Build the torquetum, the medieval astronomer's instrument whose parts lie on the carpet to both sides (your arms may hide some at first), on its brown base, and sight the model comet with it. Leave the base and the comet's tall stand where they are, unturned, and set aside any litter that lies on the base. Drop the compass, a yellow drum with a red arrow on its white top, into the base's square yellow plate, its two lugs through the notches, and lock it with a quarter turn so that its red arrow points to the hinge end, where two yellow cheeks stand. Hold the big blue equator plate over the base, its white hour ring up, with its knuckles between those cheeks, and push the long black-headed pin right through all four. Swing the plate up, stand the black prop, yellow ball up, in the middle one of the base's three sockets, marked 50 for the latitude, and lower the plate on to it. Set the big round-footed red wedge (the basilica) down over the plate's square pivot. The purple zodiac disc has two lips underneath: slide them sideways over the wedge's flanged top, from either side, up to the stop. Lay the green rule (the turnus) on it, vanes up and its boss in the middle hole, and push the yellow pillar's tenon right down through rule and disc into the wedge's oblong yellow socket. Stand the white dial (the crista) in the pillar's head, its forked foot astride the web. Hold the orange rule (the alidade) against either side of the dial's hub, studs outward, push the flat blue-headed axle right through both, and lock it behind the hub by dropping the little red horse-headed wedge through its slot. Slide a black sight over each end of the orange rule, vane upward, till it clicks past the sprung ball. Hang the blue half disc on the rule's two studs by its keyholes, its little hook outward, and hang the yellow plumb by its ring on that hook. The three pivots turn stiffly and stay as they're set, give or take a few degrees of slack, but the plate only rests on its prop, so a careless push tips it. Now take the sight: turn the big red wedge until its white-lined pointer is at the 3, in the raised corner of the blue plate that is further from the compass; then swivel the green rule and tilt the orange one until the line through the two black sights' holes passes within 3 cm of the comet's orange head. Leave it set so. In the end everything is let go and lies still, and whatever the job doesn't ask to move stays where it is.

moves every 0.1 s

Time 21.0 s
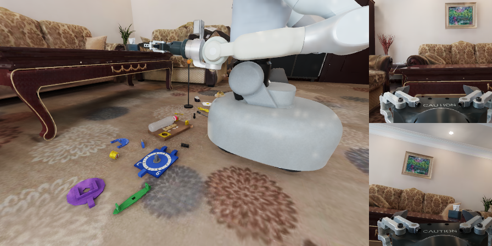C524 R539473562420472552557487581102e674485471 L457490430409491541541501591101e608488363

R513509497498499498500 L510509489499501497500
R526518494496498496500 L519518479498503494500
R535531497492496491500e541443517 L522530468496504489500e503448449
R538540501489494488500e543435527 L522537462496506486500e493439438
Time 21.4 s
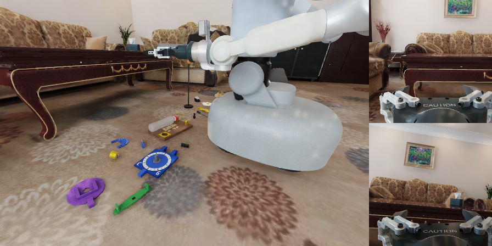C524 R550483561416483551553491584102e684470473 L464499421411502545545497589101e611473351

R538543502489493486500 L522540460494507485500
R541544505489494487500 L519542456494506484500
R542543507489495487500 L518539454494506483500e487446466
R543543509488495486500e511459511 L518538452493506483500e484448469
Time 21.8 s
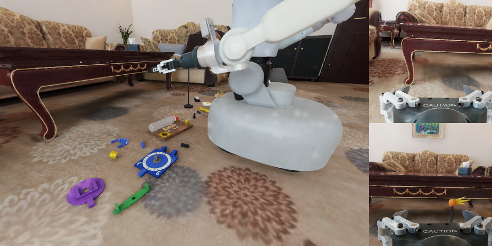C524 R567500562410507544544499590102e694448481 L472514403419526553553492585101e607451335

R544541510487495486500e508462511 L519535450493506483500
R546539512488496486500 L518532447493506482500
R547537512488496485500 L518528445493506482500
R549535512487496484500 L519523443493506481500
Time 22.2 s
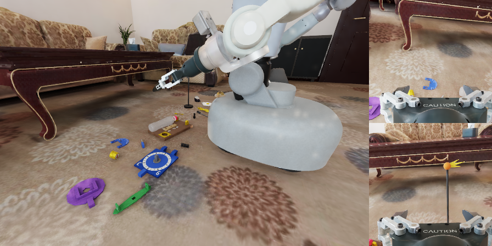C524 R583514566411529535539508592102e697434486 L479525386432547557557485581101e601435328

R529519508493498490500 L511514463495503489500
R510505504499500497500 L502504486497500498500
hold
hold
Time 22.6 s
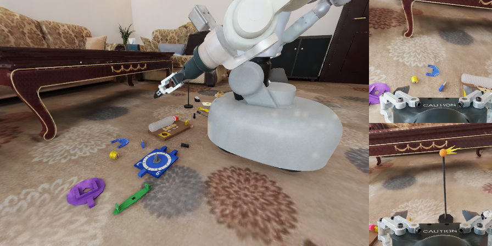C524 R590519568414539532538510592102e697428491 L481529377438556556557483580101e597428326

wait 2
R521512504493498493500 L510505477497503491500
R542523509487497486500 L519509454495505482500
R555524515486497482500 L520505439492505480500
R556520513485497481500e498484511 L523501440491505480500e490483497
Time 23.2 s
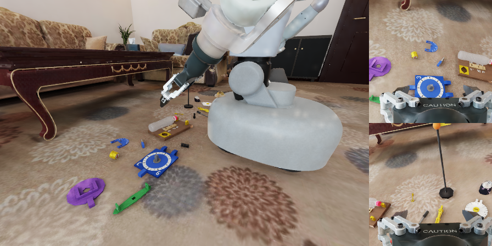C524 R606527569422560518537521590102e696419497 L490531360459573555558474577101e591418323

R558514512486498480500e498490506 L523499450493504485500e502497502
R558507514487499481500 L520497460495502491500
R551505506489499485500 L512500478497500495500
R543504501493500489500e500500497 L503500491e511517503
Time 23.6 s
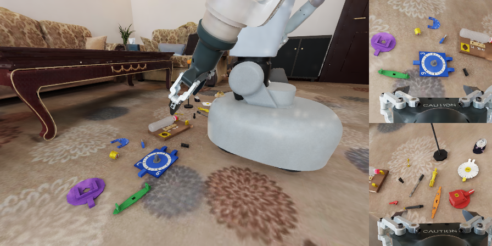C524 R626530572437577505540528587102e695413502 L497531347470580551557472577101e591416324

R525503498496500494500e503509489 Le512520503
R506498504 L495498500
R499499502 L497499500
hold
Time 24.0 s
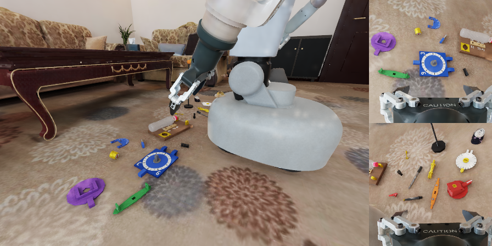C524 R632531571441581502542529586102e695415499 L497531347470580551557472577101e594420325

hold
hold
L497502514500496496493
L495505529499493493493
L491513548500492492495
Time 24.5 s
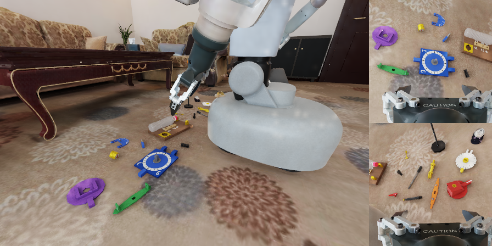C524 R632531571441581502542529586102e695416499 L495533353471584547547470583095e593422324

L490522556500490491500e487524491
L491526561500490490500
L492526560500490491500
L490524560500491493500e459522485
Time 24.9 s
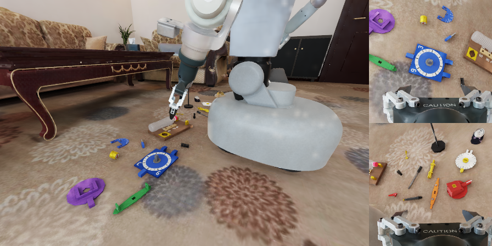C524 R632531571441581502542529586102e695416499 L490544374475588540527467590095e584435320

L493526559499491492500e450523485
L493526558499491492500
L492524559499491492500
L490523559499491493500e419522495
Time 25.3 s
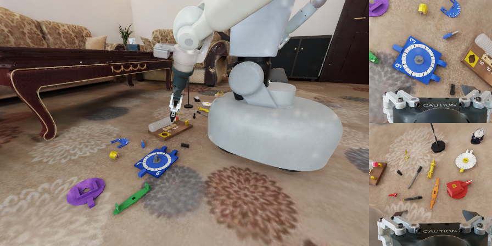C524 R632531571441581502542529586102e695416499 L487554393479592534510467594095e566446316

L490523559499491494500e406514502
L493525554497490493500
L493523550497490493500
L493513531498495496500
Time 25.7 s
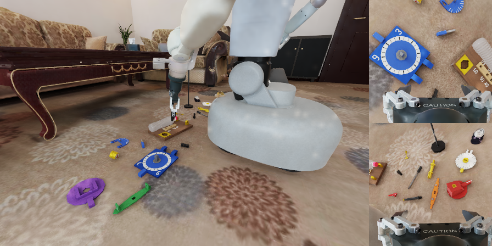C524 R632531571441581502542529586102e695416499 L483564418484595528491470595095e530459323

L492513535499494497500
L491519547498490495500
L489520561499488494500
L485519560498488495500
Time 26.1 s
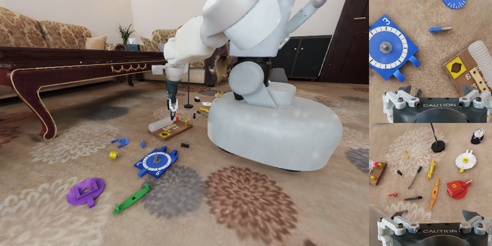C524 R632531571441581502542529586102e695416499 L481571433487597522477475594095e527483336

L487519559497488494500
L488519557497487494500
L487518557497487495500e476531567
L488518556496487495500e473520567
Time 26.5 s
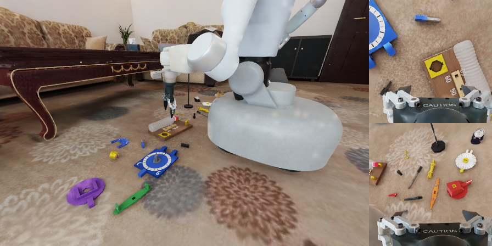C524 R632531571441581502542529586102e695416499 L475579460491598515455483588095e520504368

L487517556495486495500
L489518556495486495500
L489518555494485495500
L489519553493484494500e475492573
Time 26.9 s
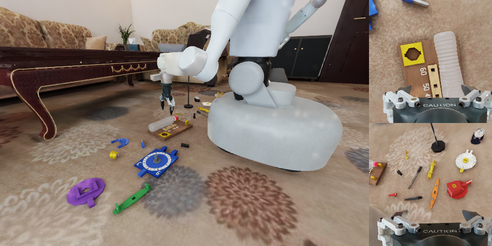C524 R632531571441581502542529586102e695416499 L471585481495600507438491578095e514509395

L491521543494487495500e476486560
L489524530494490498500
L496517513496494498500
L499506502
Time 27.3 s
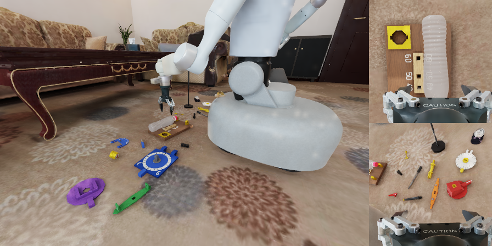C524 R632531571441581502542529586102e695416499 L469593495500600501427499569095e509504416

L498501498
hold
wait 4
L497511496
L494520493
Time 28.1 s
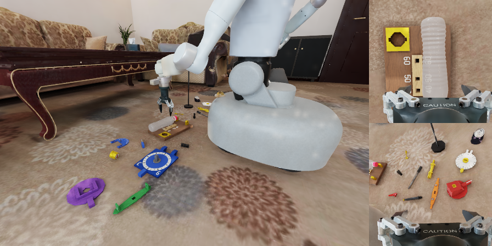C524 R632531571441581502542529586102e695416499 L467595494499600501427499568095e508504416

L496517493
L499515495e491495496
L499515497e489493496
L493514491
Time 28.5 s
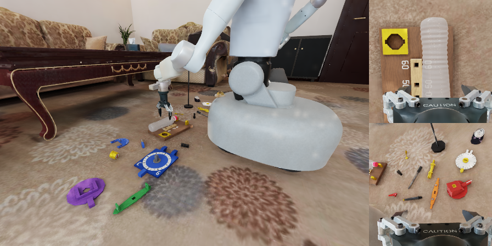C524 R632531571441581502542529586102e695416499 L466602493500600501427500568095e506503416

L496511494
L498509497
L500508499e493495499
L500507500e492495499
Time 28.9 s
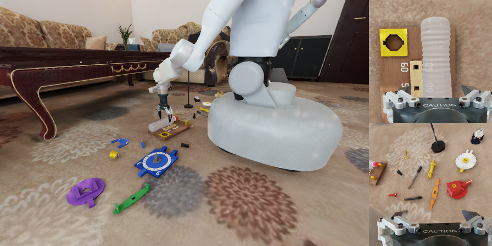C524 R632531571441581502542529586102e695416499 L466605492501600501427500568095e505502416

L496507496
L498508498
L500506499
L501503501500500500460
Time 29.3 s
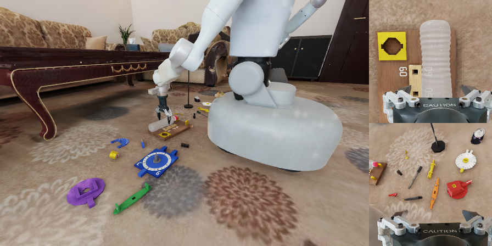C524 R632531571441581502542529586102e695416499 L465608491500600500427500568090e504501417

L501501501500500500460e495497498
L501500501500500500460e495497498
L497500498500501501460
L498500499500500501460
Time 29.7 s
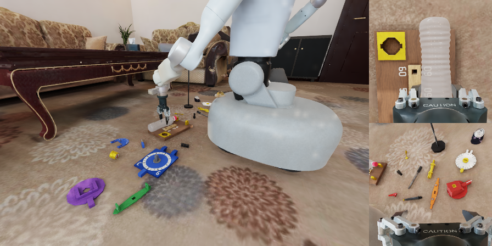C524 R632531571441581502542529586102e695416499 L465607491500600500427500568056e503500417

L501500500500500500460
L501500500500500500460
hold
hold
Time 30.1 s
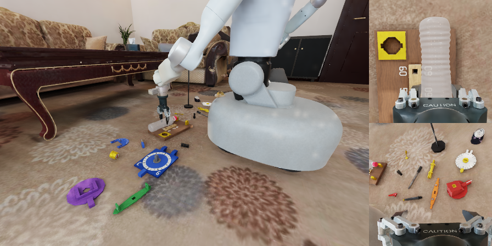C524 R632531571441581502542529586102e695416499 L465608491500600500427500568056e503500416

hold
hold
L493492502502500503490
L487484505504500505490
L472484511509501509490
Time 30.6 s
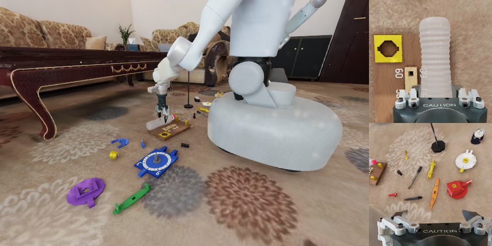C524 R632531571441581502542529586102e695416499 L461604493494600505427492568056e502500413

L459486517512501512490
L452493515512500513490
L450497517513500514490
L453506513512499513490
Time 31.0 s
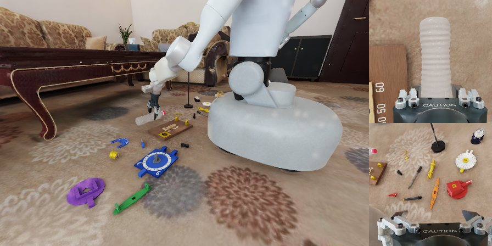C524 R632531571441581502542529586102e695416499 L440600501474593525432464564056e502501410

L455512510511499512490
L470518507508499509490
L482521503505499506490
L493514500
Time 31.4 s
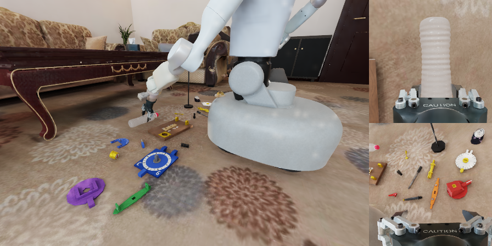C524 R632531571441581502542529586102e695416499 L429606505463586535437449559056e503502413

L499506497
hold
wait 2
L499503501
L500506501
